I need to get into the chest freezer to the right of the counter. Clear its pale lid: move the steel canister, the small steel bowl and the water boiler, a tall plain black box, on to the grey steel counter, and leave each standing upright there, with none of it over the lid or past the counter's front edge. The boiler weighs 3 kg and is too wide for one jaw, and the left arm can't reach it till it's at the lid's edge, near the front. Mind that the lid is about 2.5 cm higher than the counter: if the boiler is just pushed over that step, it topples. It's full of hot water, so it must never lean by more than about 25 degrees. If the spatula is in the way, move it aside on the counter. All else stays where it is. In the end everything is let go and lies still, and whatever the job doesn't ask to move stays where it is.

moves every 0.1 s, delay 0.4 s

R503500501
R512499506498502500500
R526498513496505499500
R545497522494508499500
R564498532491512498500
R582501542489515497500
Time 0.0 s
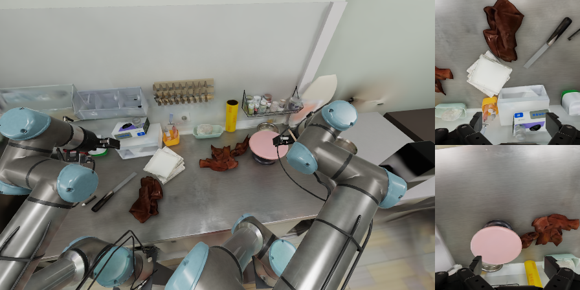C548 R572634368498588548400499497088 L388631363498586551400501495088

R599506551487518496500
R613514560486520495500
R590513549489516495500
R598522555489517494500
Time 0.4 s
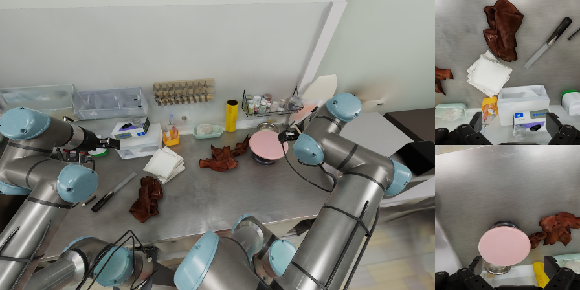C548 R581633373501590543400500503088 L388631363498586551400501495088

R605532560488519493500
R585528549491515494500
R596539556489517493500
R603551561489519492500
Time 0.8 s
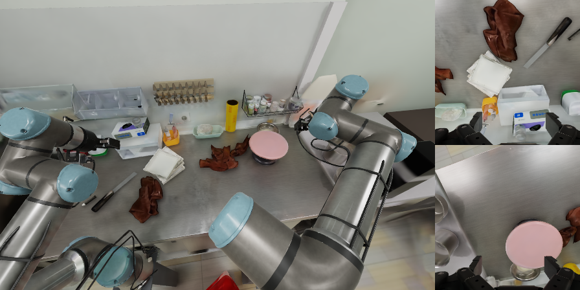C548 R604635386511594533402505518088 L388631363498586551400501495088

R583543550491515493500
R590556555491517492500
R593567558490518490500
R574556546493514492500
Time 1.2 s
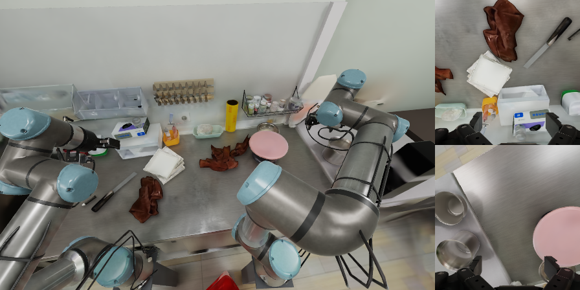C548 R626643400520596522406512530088 L388631363498586551400501495088

R577566548492515491500
R576573547492516490500
R576581548492516489500
R572584545493516489500
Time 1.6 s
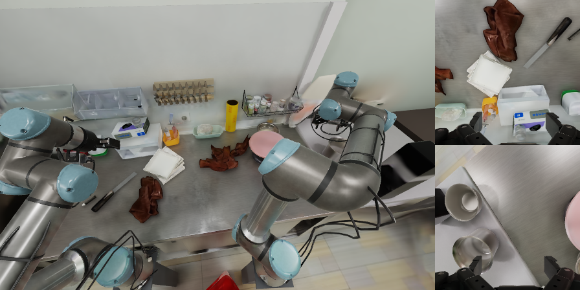C548 R648655414529595511412522542088 L388631363498586551400501495088

R562580539494514490500
R550569531495512491500
R536553522496508493500
R523535514498505495500
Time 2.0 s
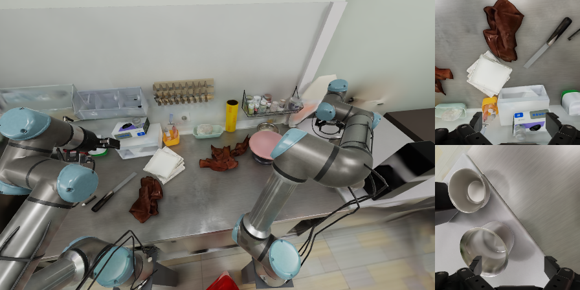C548 R666672426537593501420531551088 L388631363498586551400501495088

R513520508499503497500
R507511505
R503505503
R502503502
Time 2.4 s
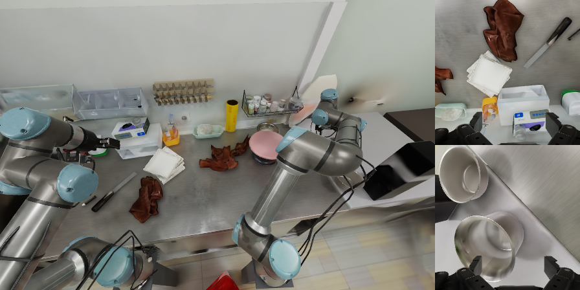C548 R678689434544590493429540558088 L388631363498586551400501495088

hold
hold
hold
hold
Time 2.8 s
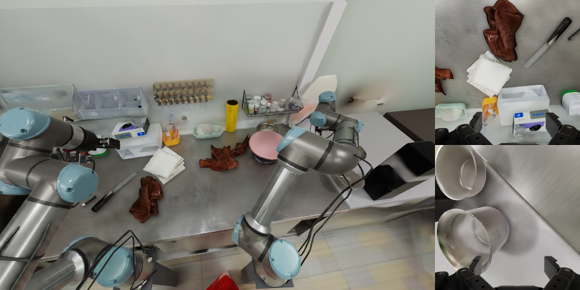C548 R681693436545589491430541559088 L388631363498586551400501495088

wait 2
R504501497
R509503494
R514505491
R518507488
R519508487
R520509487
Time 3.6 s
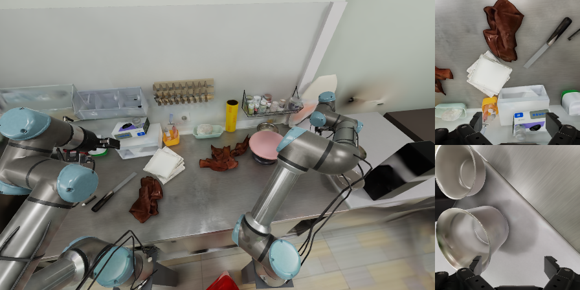C548 R681693436546589491431541559088 L388631363498586551400501495088

R516507489
R516509489499500501490
R515510490499500501490
R516512490499500501490
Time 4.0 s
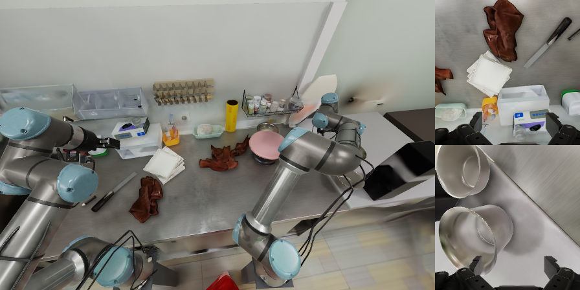C548 R685694434546589492431541559088 L388631363498586551400501495088

R517513490
R517512490
R516515492500500500487
R514517493500500500487
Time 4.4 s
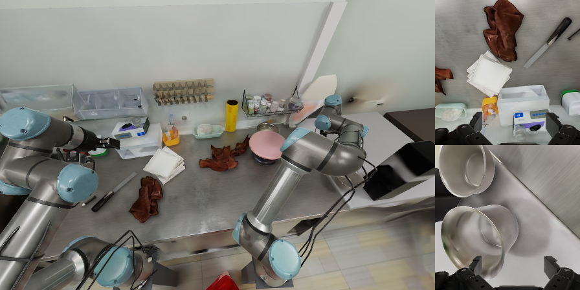C548 R689696432545589491431542559083 L388631363498586551400501495088

R511516494500500500487
R510517495
R508517496500500500486
R508516497500500500487
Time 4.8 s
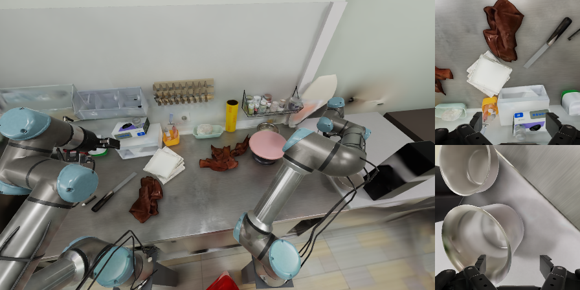C548 R693699430545589491431542559078 L388631363498586551400501495088

R507516497500500500487
R507515497
R505512498
R503509498500500501460
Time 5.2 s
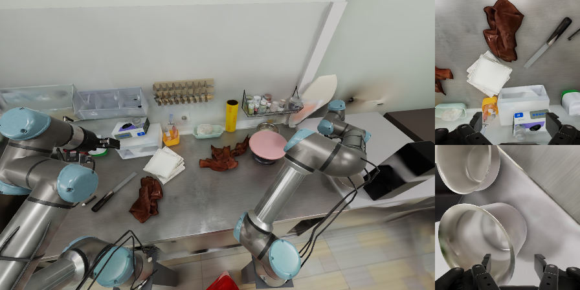C548 R696702429546589491431542559065 L388631363498586551400501495088

R502506498500500501460
R501504499500500501460
R500502499
R500502499500500500466
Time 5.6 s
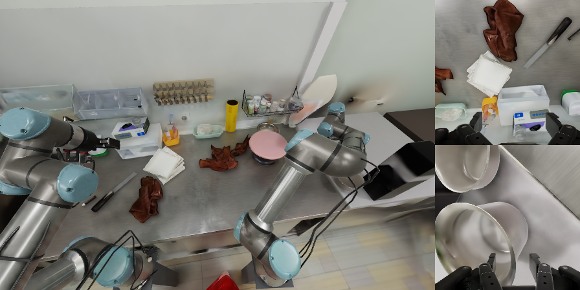C548 R698705428546588491431542559051 L388631363498586551400501495088

R500501499500500500481
R500501499500500500486
R500501499500500500486
R500501499500500500486
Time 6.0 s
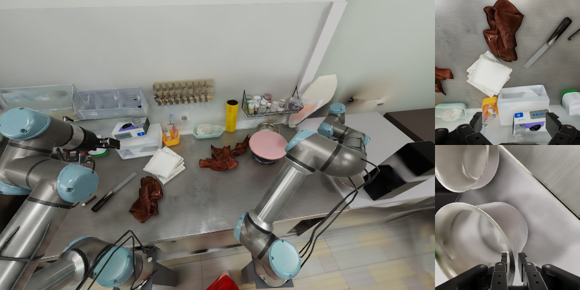C548 R698706428545589491431541559017 L388631363498586551400501495088

hold
hold
hold
hold
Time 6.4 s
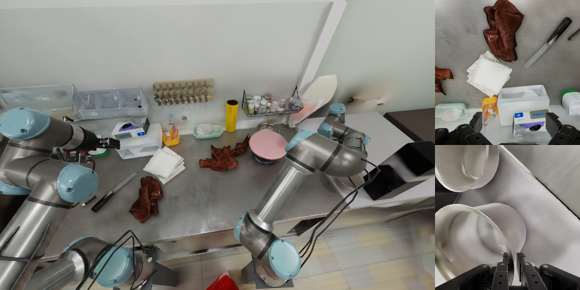C548 R698706428546589491431541559015 L388631363498586551400501495088

R499494499
R499488499
R499483499
R499477500
R500474501
R500478501
R500484501
R500488501
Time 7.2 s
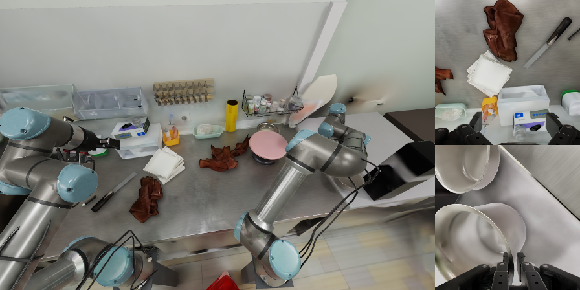C548 R698706428545589491430541559015 L388631363498586551400501495088

R501491501
R500494501
R500496501
hold
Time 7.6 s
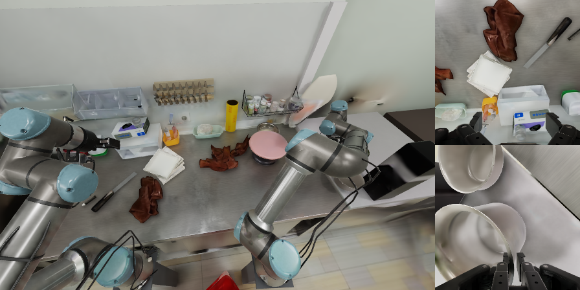C548 R698702428545589491430541559015 L388631363498586551400501495088

hold
hold
hold
hold
